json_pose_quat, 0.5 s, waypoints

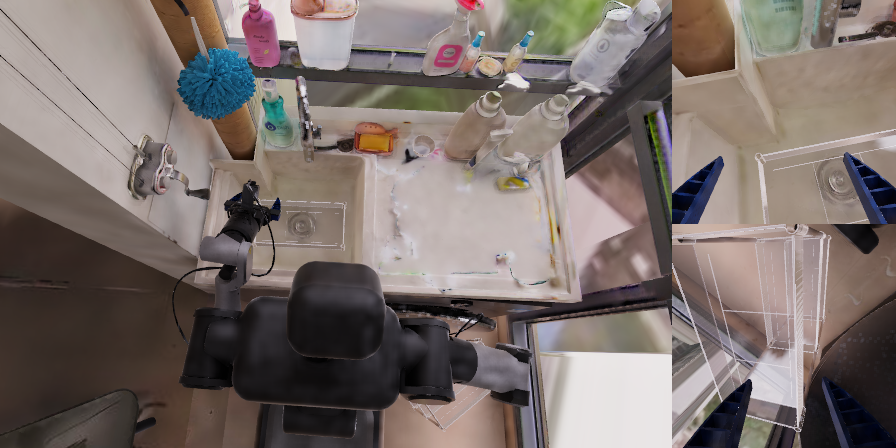R -46 -442 -262, -16 -29 -94, 76 57 -30, 60. L 433 222 81, 79 -11 -61, -14 -99 -1, 102. Camera -2 -22 1209, 31 0 -95, 6 -100 2
{"right": {"position": [-0.046, -0.442, -0.262], "rotation": [0.008, -0.433, -0.886, 0.167], "gripper": 0.060}, "left": {"position": [0.433, 0.222, 0.081], "rotation": [0.028, 0.894, -0.065, 0.442], "gripper": 0.102}}

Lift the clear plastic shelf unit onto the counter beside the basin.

{"right": {"position": [-0.050, -0.440, -0.280], "rotation": [-0.003, -0.428, -0.888, 0.169], "gripper": 0.061}}
